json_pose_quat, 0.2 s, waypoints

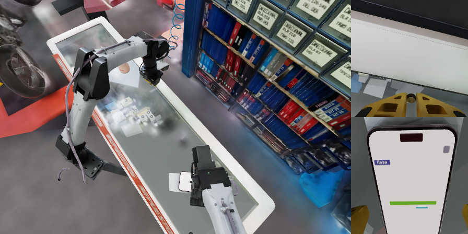R 187 -152 39, 0 -1 -100, -89 -46 0, 93. L 461 279 23, -5 0 -100, -7 -100 0, 7. Camera 120 -89 724, 33 22 -92, 56 -83 0
{"right": {"position": [0.187, -0.152, 0.039], "rotation": [0.003, 0.855, -0.519, 0.001], "gripper": 0.093}, "left": {"position": [0.461, 0.279, 0.023], "rotation": [0.001, -0.999, 0.033, 0.027], "gripper": 0.007}}

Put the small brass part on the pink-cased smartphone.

{"right": {"position": [0.196, -0.151, 0.104], "rotation": [-0.028, 0.866, -0.499, 0.012], "gripper": 0.094}, "left": {"position": [0.454, 0.263, 0.091], "rotation": [0.000, -0.999, 0.034, 0.007], "gripper": 0.004}}
